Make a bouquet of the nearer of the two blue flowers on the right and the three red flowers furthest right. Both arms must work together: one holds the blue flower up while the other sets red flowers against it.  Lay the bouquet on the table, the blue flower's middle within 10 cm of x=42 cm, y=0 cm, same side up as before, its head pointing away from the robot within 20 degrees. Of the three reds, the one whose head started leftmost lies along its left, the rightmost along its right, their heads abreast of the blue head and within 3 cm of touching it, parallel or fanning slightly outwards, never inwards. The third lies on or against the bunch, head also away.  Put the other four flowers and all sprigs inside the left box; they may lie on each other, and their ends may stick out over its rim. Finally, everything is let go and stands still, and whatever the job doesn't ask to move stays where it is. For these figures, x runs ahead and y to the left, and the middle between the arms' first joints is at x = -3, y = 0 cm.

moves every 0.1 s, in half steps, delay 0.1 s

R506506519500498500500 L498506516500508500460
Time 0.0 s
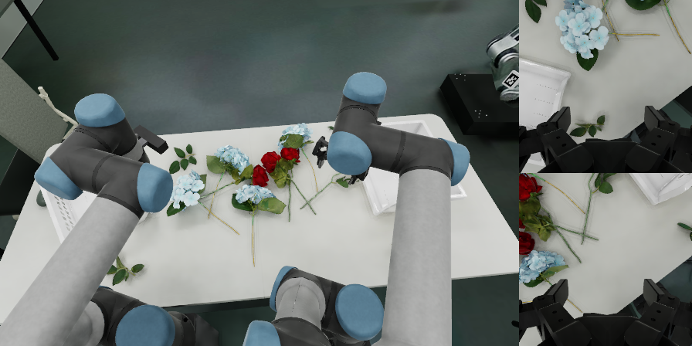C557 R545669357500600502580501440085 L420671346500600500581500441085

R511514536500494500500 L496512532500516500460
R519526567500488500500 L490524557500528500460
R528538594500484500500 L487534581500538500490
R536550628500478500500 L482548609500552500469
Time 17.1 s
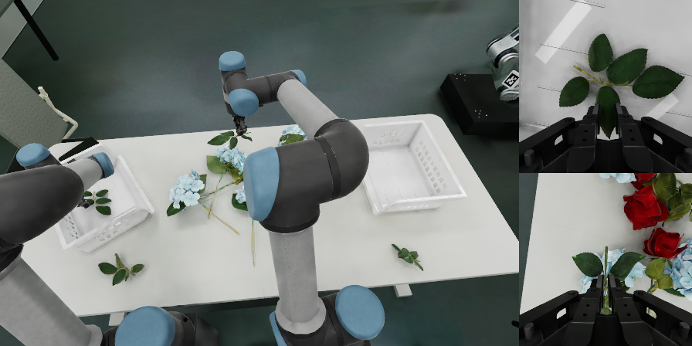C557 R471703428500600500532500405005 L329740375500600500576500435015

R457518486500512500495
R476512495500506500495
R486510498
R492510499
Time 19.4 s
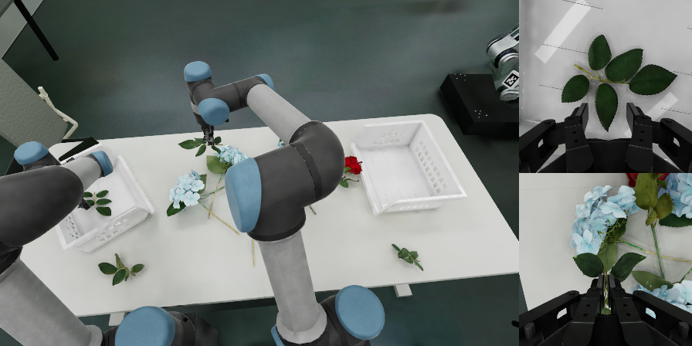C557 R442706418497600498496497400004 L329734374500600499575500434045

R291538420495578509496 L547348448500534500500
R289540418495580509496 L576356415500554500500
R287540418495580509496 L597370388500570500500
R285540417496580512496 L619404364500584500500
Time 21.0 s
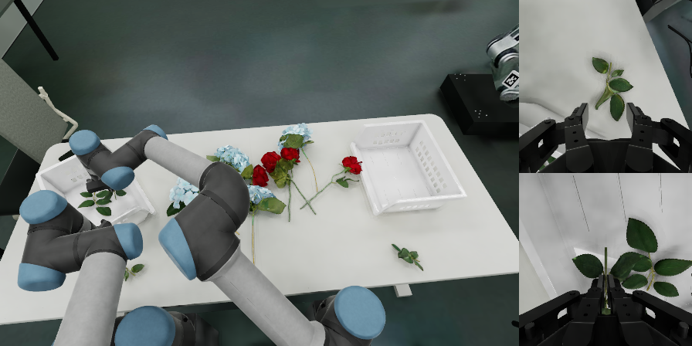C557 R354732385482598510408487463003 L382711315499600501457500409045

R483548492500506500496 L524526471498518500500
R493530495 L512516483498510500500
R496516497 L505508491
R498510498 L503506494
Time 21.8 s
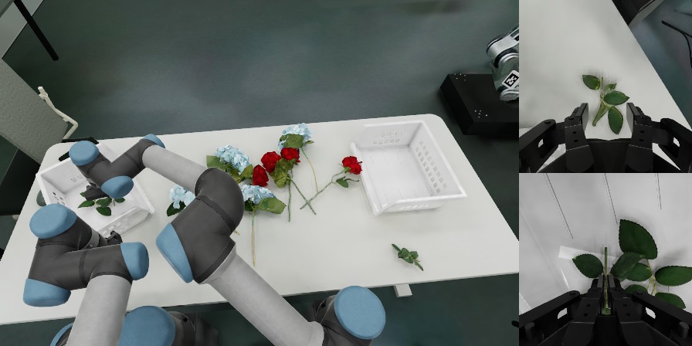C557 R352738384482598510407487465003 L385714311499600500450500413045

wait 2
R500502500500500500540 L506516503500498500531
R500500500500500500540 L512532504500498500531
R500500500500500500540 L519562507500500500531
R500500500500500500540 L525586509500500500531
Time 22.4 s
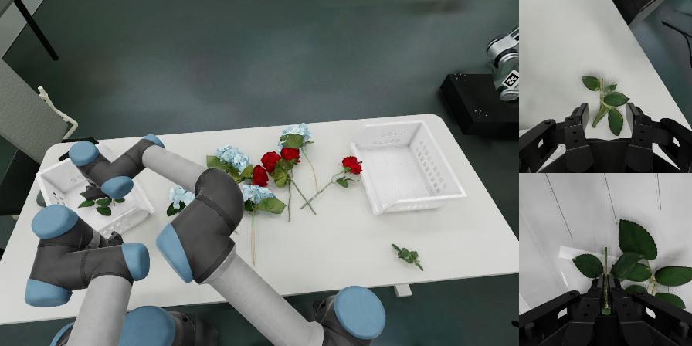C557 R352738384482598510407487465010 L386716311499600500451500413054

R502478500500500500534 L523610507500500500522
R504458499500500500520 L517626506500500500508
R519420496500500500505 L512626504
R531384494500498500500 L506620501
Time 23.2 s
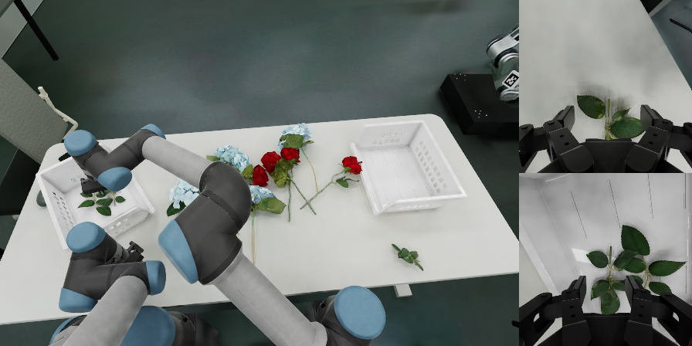C557 R361721382483598509408487463045 L388741312499600500450499413076

R705410460498484498500 L502520500
R722436456498484498500 L502508502
R730458453498484498500
R736474452499482496500
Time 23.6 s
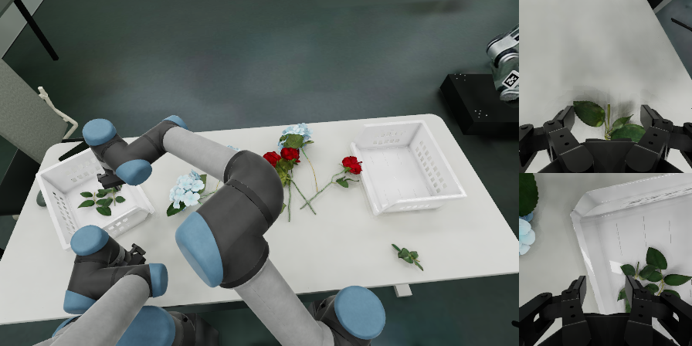C557 R385711377484598507410488457045 L388744312499600500450499413076

R738484451499482496500
R738488451499482496500
R738492451499482496500
R738494451499482496500
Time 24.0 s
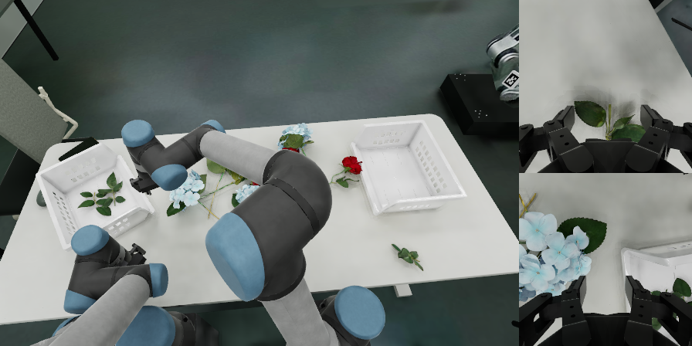C557 R413710371486599505414490450045 L389744312499600500451500413076

R738494451499482496500
R736496450501482496500
R737496448501482496500
R737496448500482498500
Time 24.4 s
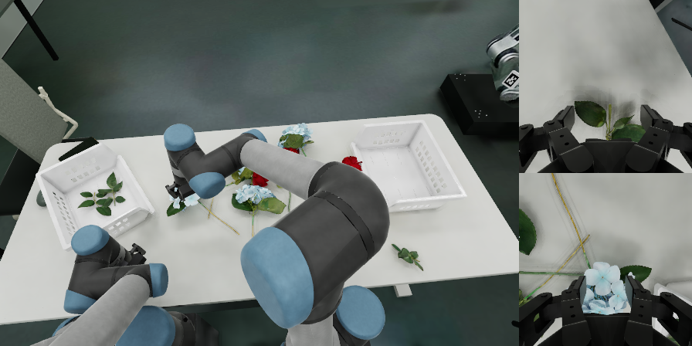C557 R442710365488599503418492444045 L389744312499600500451499413076

R737498448501482496500
R737498448501482496500
R735500448499482496500
R735500448499482496500
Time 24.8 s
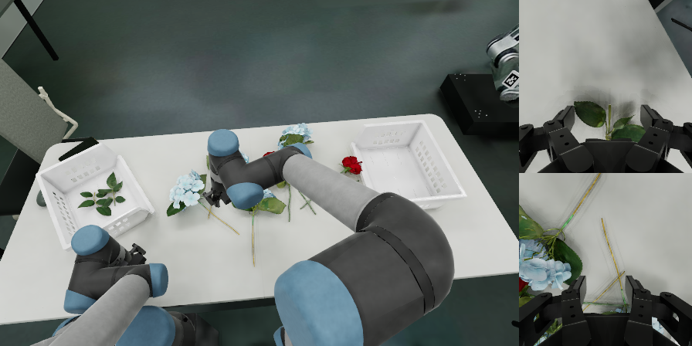C557 R470710360489599502422493438045 L389744312499600500451499413076

R735500448499482496500
R735500446499482496500
R735502446501482496500
R735502446501482496500
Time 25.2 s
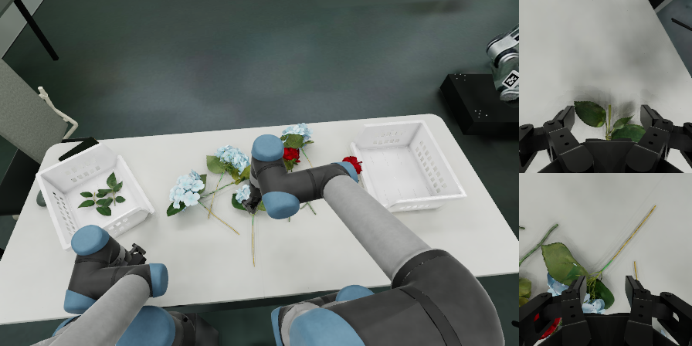C557 R499710354491600500427494432045 L389744312499600500451499413076

R735502446501482496500
R733502444501482494500
R733502444501484494500
R734502442501484494500
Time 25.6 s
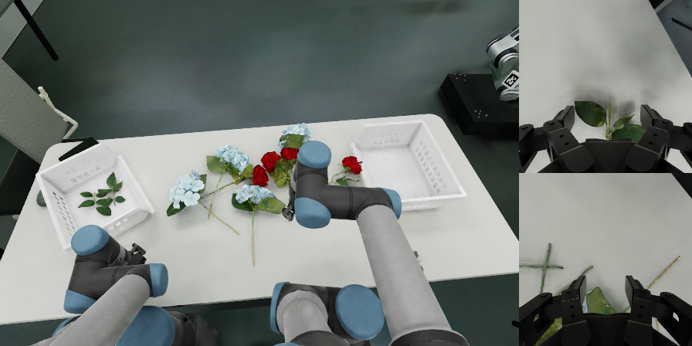C557 R527711348493600500432495426045 L389744312499600500450499413076

R734502442501484494500
R732502440501482494500
R732502440501482494500
R732502438499482494500
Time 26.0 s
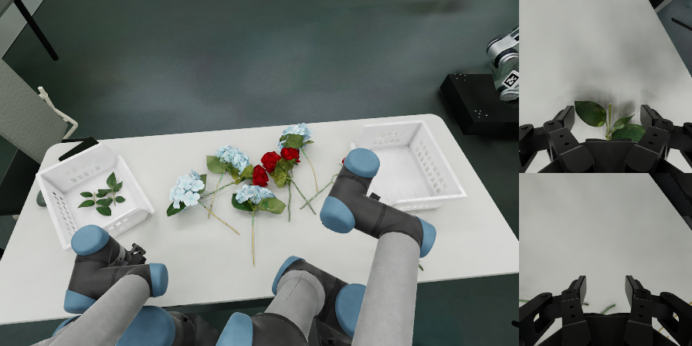C557 R556711342496600500438497422045 L389744312499600500450499413076

R732502436499482494500
R733502434499482496500
R729508433501482496500
R727512433501484494500
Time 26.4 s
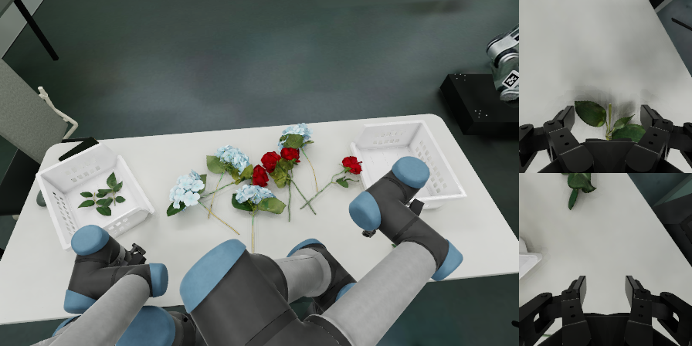C557 R583712335498600499444498417045 L389744312499600500450499413076

R693540443501486494500
R662566451501488494500
R612580464501492496500
R572586475
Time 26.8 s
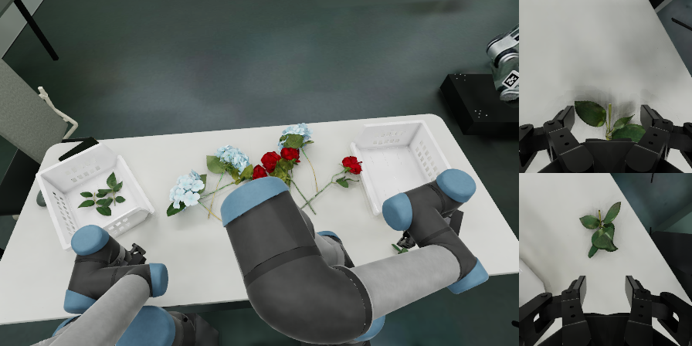C557 R605717328500600500449499414045 L389744312499600500450499413076

R540566485
R521544491
R511524495
R506512497
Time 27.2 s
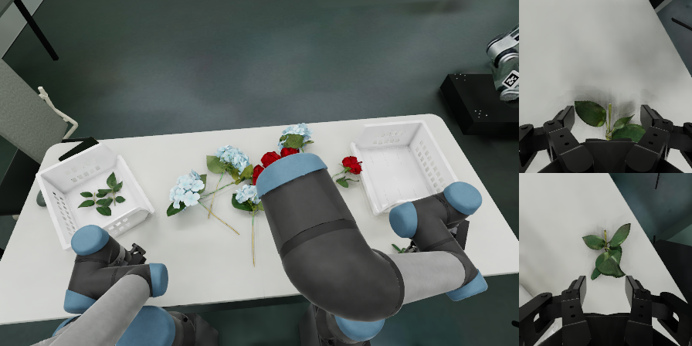C557 R610725327500600500450500413045 L389744312499600500450500413076

R502504498
hold
hold
hold
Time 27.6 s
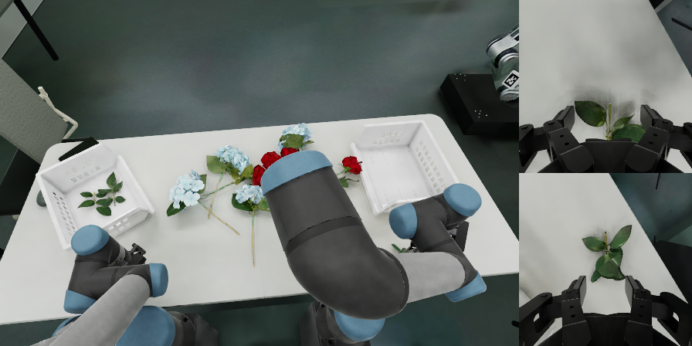C557 R610726327500600500450500414045 L389744312499600500450500413076

hold
L500500498500500500460
L500500498500500500460
L500500500500500500460
hold
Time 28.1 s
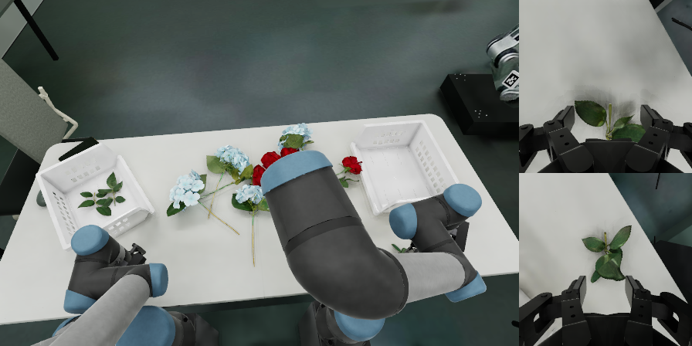C557 R610725327500600500450500414045 L389744312499600500450500413067

L500500498500500500460
L500500498500500500460
L500500498500500500462
L500500498500500500464
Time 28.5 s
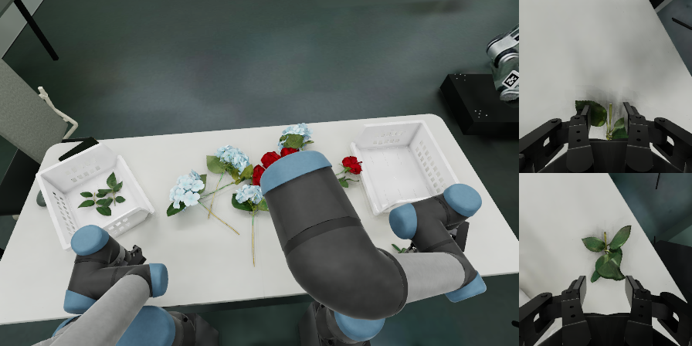C557 R610725326500600500450500414045 L389744312499600500450500413030

L500500500500500500470
L500498500500500500481
L500482500500500500495
L498464500
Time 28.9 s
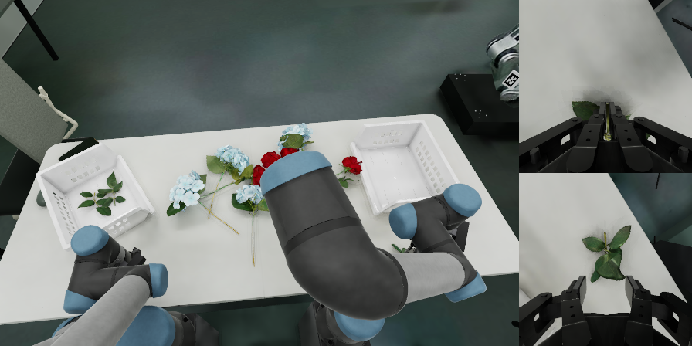C557 R610725326500600500450500414045 L389743312499600500450500413003

L497430506500498500500
L495402509500496500500
L487370522500488500497
L482344532500480500497
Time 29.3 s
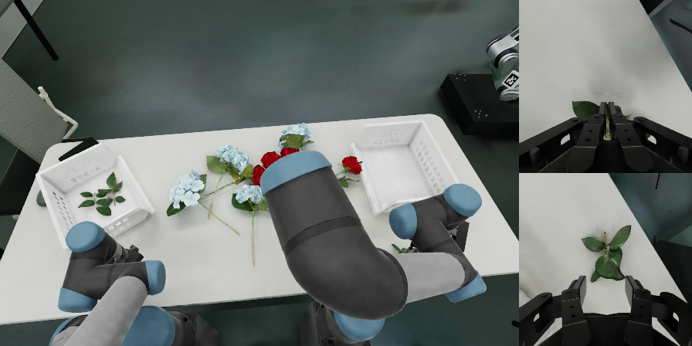C557 R610725326500600500450500414045 L388735313499600500451499413003

L467330554502466500497
L456324573502452500497
L438340603502434500497
L425358625502420500497
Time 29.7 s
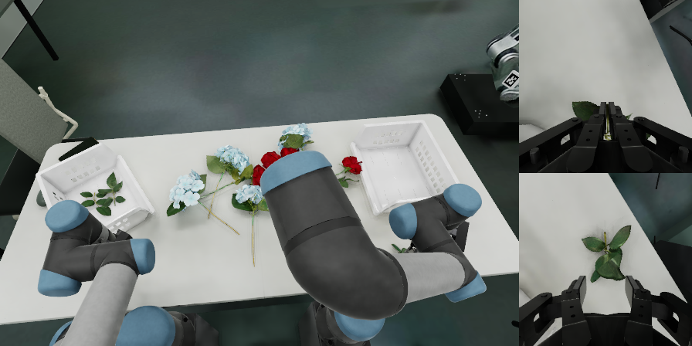C557 R610725326500600500450500414045 L384715320499600500465500406003

L410392650500408500497
L400422664500398500497
L394448676500392498497
L390468681500388500497
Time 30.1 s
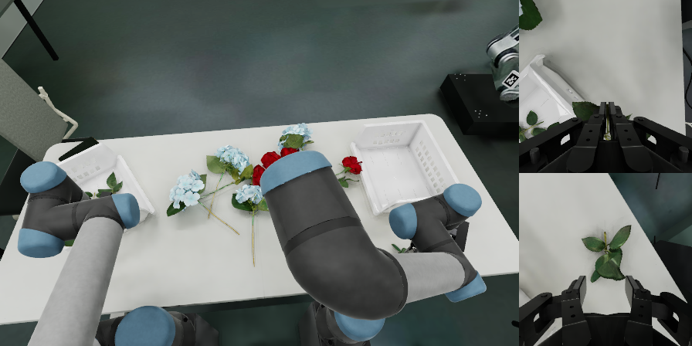C557 R610725327500600500450500414045 L374702337499600500503500400004

L392494681500390500497
L394514678500392500497
L402544663500400500497
L410570650500408500497
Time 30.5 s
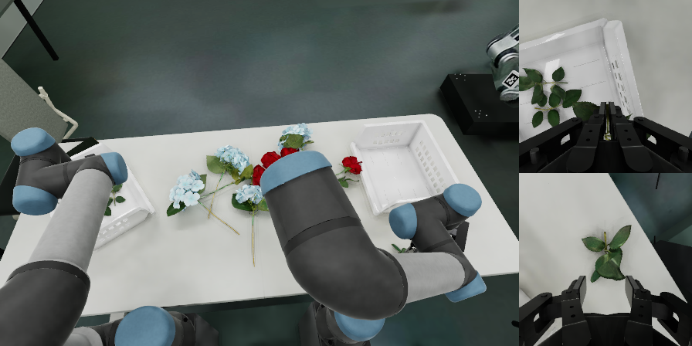C557 R610725327500600500450500414045 L361701358499600499547500412003

L423598625500422500497
L436620605500436500497
L451634578500452500497
L464644560500464500497
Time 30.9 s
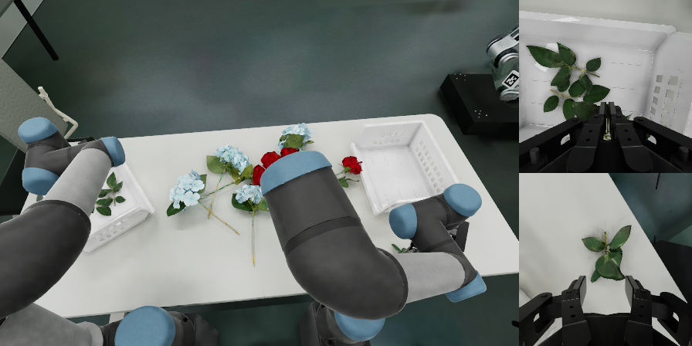C557 R610725327500600500450500414045 L352713372500600499572500431003

L476644541500476500497
L484642528500484500497
L492626515500492500497
L495610507
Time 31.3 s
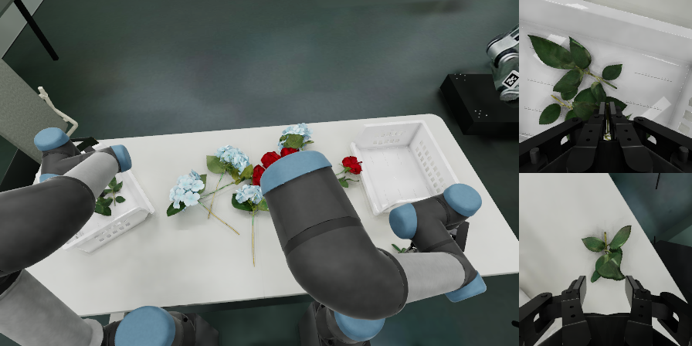C557 R610725327500600500450500414045 L350729377500600499578500438004

L497578504
L498552502
L500530500
L500518500
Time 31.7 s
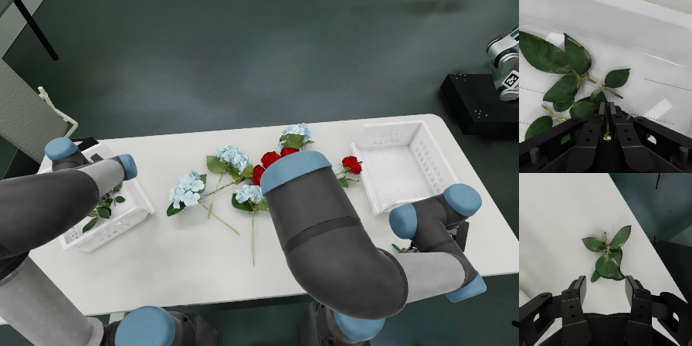C557 R610725327500600500450500414045 L349738378500600499579500438004

L500512500
L500508500
L500504500
hold
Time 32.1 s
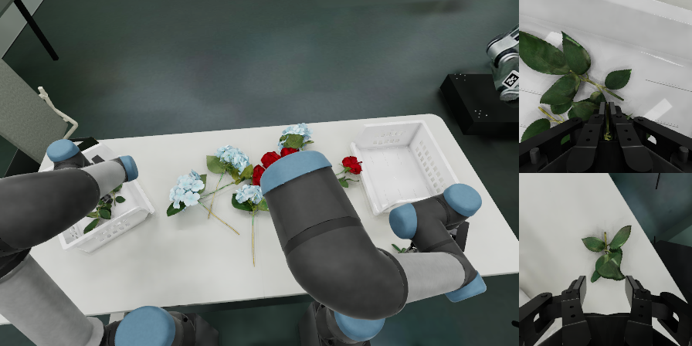C557 R610725327500600500450500414045 L349739378500600499579500438003

hold
hold
hold
L500496500500500500529
L500496500500500500529
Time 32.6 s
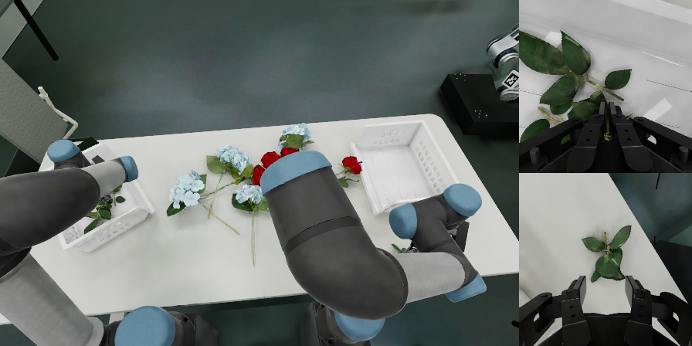C557 R610725327500600500450500414045 L349739378500600499579500438003

L500496500502500500529
L500496500502500500529
L504478501502496500521
L510460499502494500507
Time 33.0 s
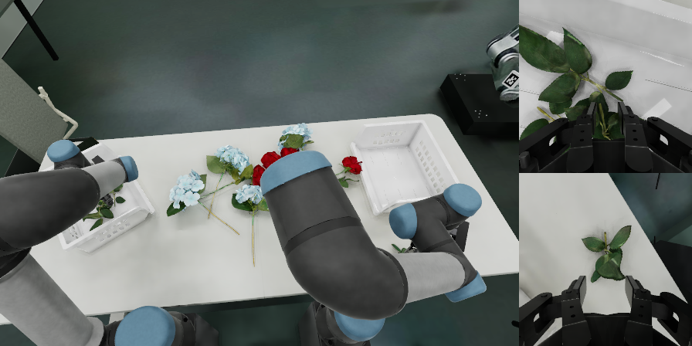C557 R610725327500600500450500414045 L349739378500600499579500439032

L533438496500484500500
L555422493500474500500
L594414488500458500500
L627412482500444500500
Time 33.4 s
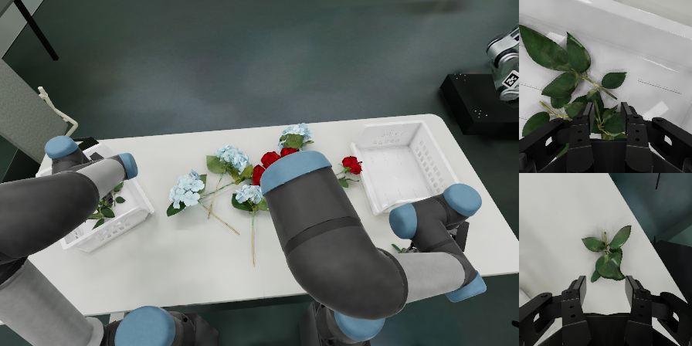C557 R610725327500600500450500414045 L353732377500600499584500445032

L660418477500428500500
L683424474500418500500
L700432470500410500500
L710440469500406500500
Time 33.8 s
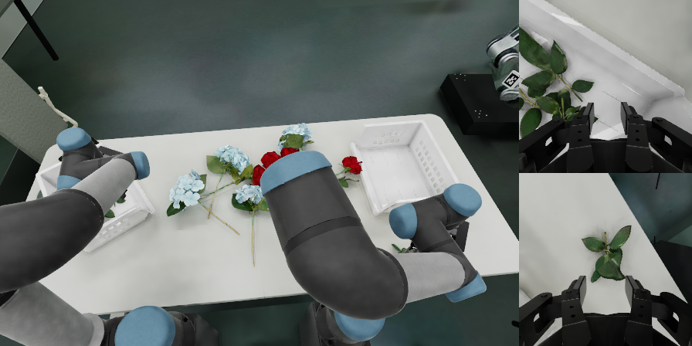C557 R610725327500600500450500414045 L373722374500600499596500473032

L714444468500404500500
L716448466500402500500
L718450466500402500500
L719450464500400500500
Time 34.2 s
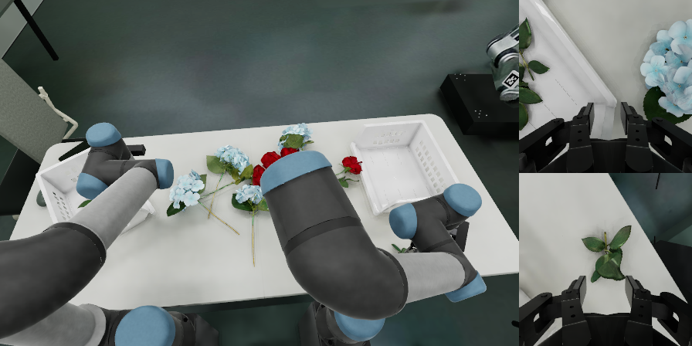C557 R610725327500600500450500414045 L398715371500600499599500513032

L719452464500400500500
L719454464500400500500
L719460464500400500500
L720464464500400500500
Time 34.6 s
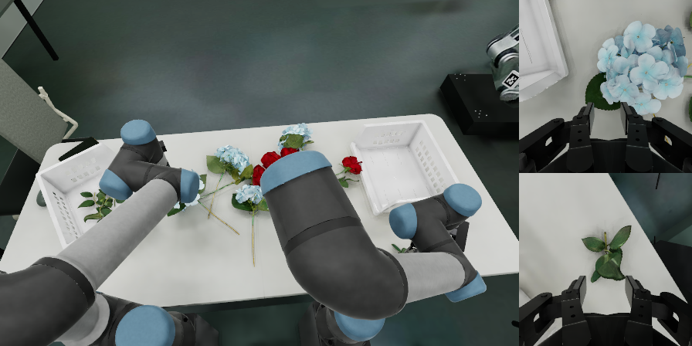C557 R610725327500600500450500414045 L424709367500600500585500553032

L690506468500414500500
L659546472500428500500
L610584480500452500500
L568614487500470500500
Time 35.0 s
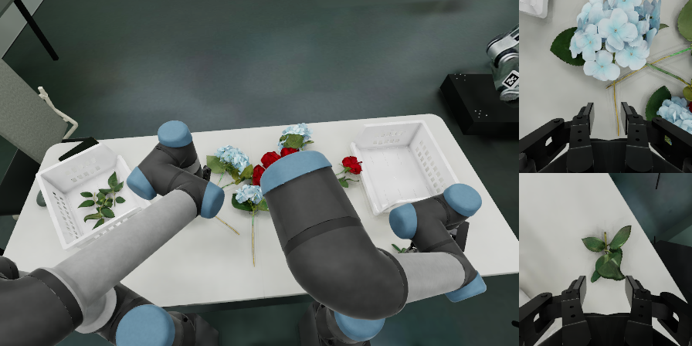C557 R610725327500600500450500414045 L446710364500600500562500579032

L538614491500486500500
L519608494500494500500
L509578495
L504552497
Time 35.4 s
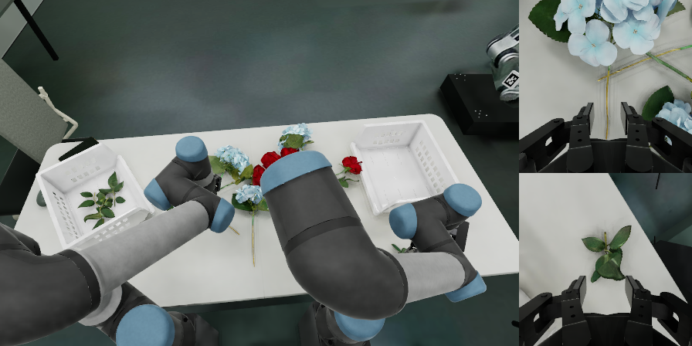C557 R610725327500600500450500414045 L450723363501600500557499582032

L503530496
L502516498
L502510498
L502506498
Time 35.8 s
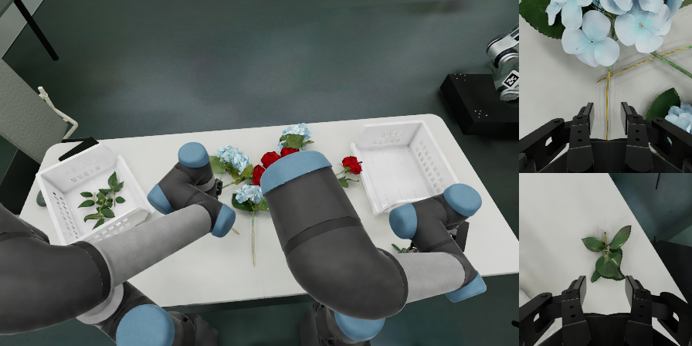C557 R610725327500600500450500414045 L450726363501600500557499582032

L502504498
hold
hold
hold
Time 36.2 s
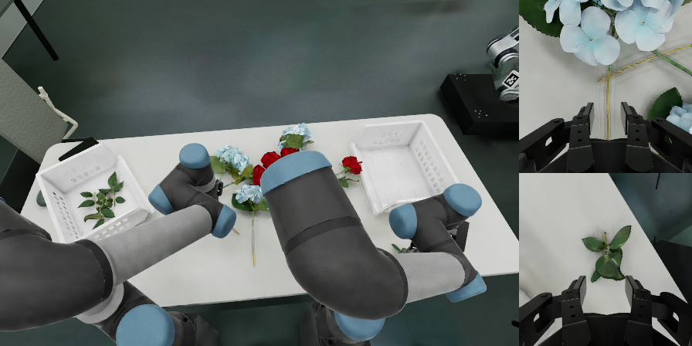C557 R610725327500600500450500414045 L451727363500600500557500582032

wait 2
R501520494500504500518 L500518500
R503540490500506500518 L502538502
R502568488500506500518 L502564502
R501588490500506500518 L502586500
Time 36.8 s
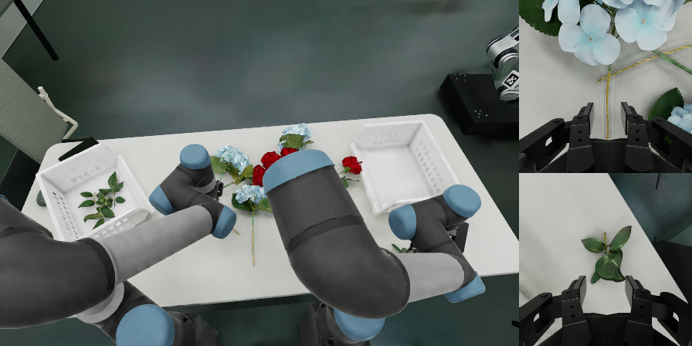C557 R611728326500600500449500414052 L451730363500600500557500582032

R499592492500504500511 L500590500
R499590494 L500588500
R499566496 L500564500
R498544498 L500542500
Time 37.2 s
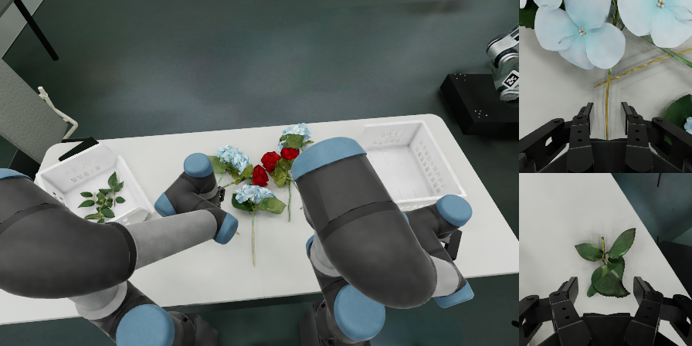C557 R611738325501600500448500415063 L451740363500600500557500582032

R496526497 L500524500
R496514497 L500512500
R496508497 L500506500
R498504498
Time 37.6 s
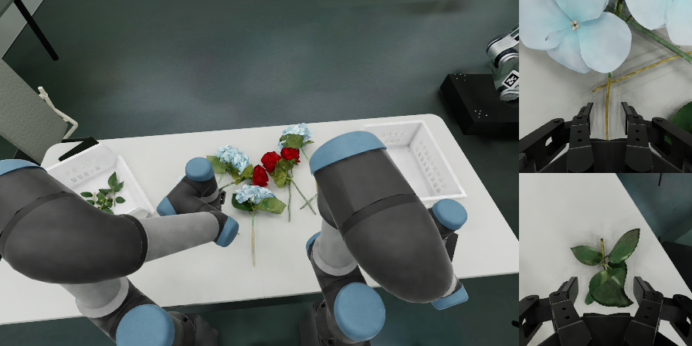C557 R611741325501600500447500415063 L451743363500600500557500582032

hold
hold
hold
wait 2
R500500500500500500460 L500498500500500500468
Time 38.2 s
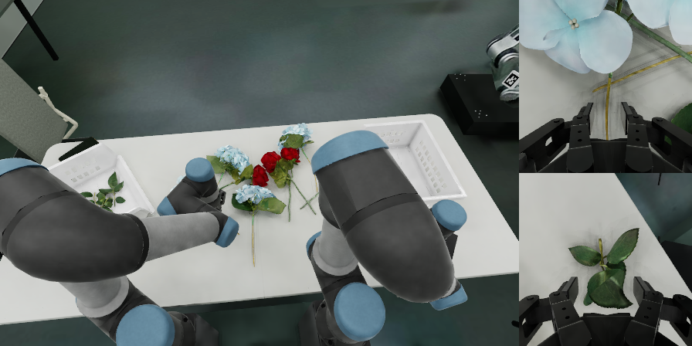C557 R611742325500600500447500415063 L451743363500600500557500582032

R500498500500500500460 L500498500500500500468
R500498500500500500460 L500498500500500500468
hold
R500498500500500500460 L500496500500500500477
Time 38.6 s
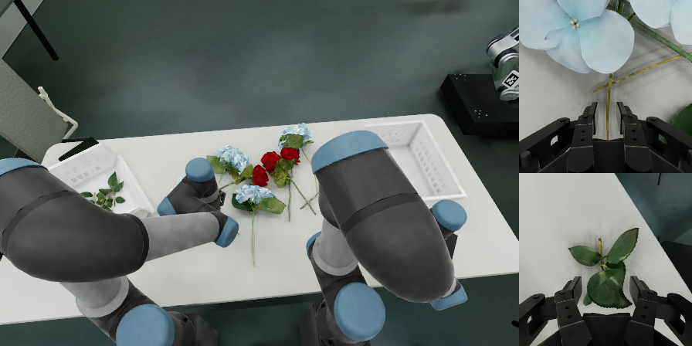C557 R611742325500600500447500415040 L451743363500600500557500582009

R500498500500500500460 L500496500500500500491
R502498502500500500470 L498478502
R502498502500500500470 L498460502
R502498502500500500470 L481430504500496498500
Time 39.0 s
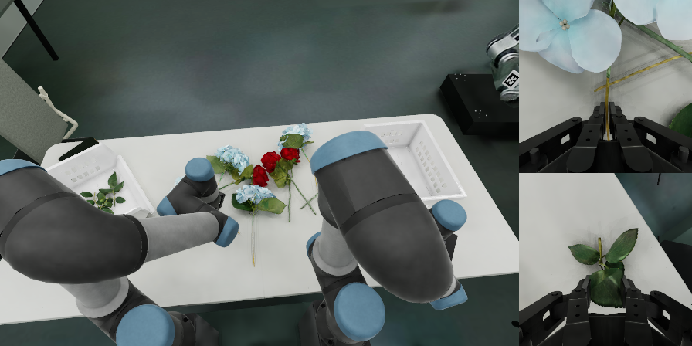C557 R610742325500600500447500415030 L451742363500600500557500582004

L465406506500492498496
R496480503 L428386509499484496496
R489464505 L395376513497476494496
R460444515500502500490 L359380516495468491496
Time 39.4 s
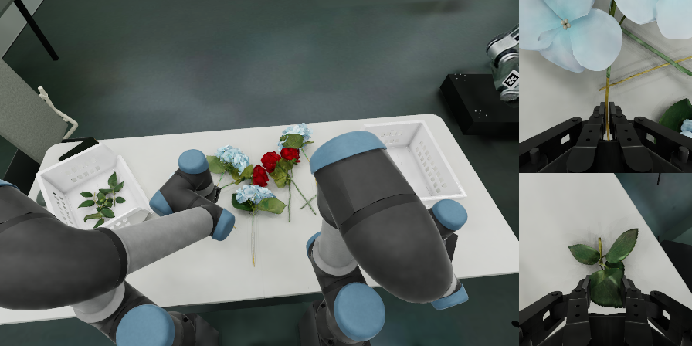C557 R610740325500600500447499415030 L446730364501600499553500585004

R432428523500504500490 L332390518495462491496
R390424536500508500490 L312406520495458489496
R357424548500510500490 L297420522495456489496
R327434556500510500490 L290434521496454487496
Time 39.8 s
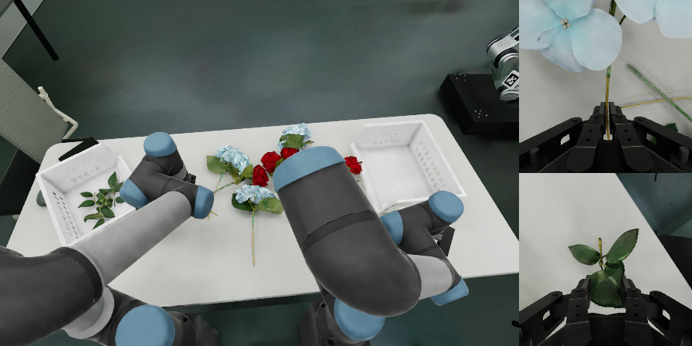C557 R601732328500600500445499416030 L426718366505600498539500592004

R309442560500512500490 L285442522498454488496
R295450556500512500490 L285458522498454488496
R286454551500514500490 L288470521498454488496
R280456544500514500490 L296496520498454488496
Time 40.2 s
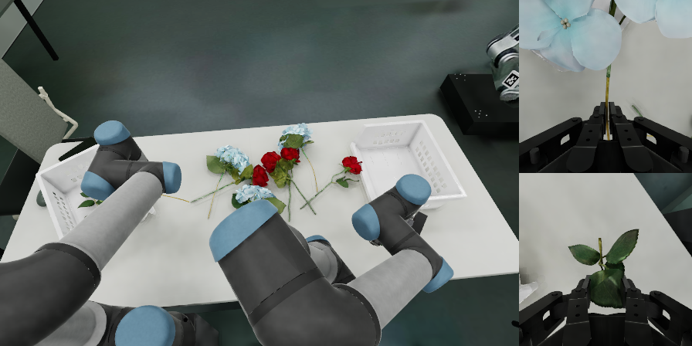C557 R579725336500600500441500419030 L401711369511599498521500598004

R279456540500514500490 L302518518498456488496
R278454533500514500490 L326554518497462490496
R278454531500514500490 L347582514499468492496
R277454527500514500490 L386608511499476494496
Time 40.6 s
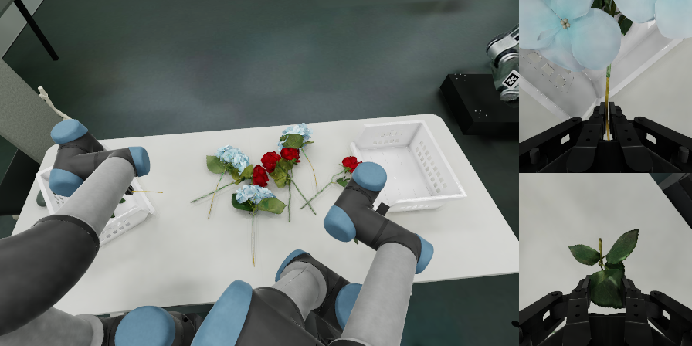C557 R552719341500600500436500423030 L378713372516599500504500600004

R277456525500514500490 L416624507499482496496
R275456523500514500490 L447620505501488496496
R275456523500514500490 L469610502500494498496
R275456521500512500490 L484582498
